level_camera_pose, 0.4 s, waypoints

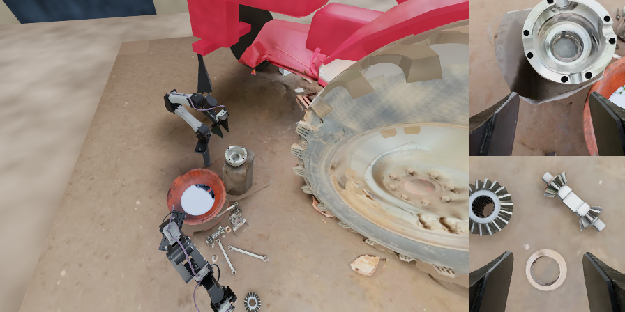R -34 1164 -45, 54 58 -60, -74 -1 -67, 60. L -62 836 809, 72 53 -45, -53 -1 -85, 60. Camera 1354, 0 80 60, 100 0 0
R491791239554558440426499433060 L485709452572553455447499415060

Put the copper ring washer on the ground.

done
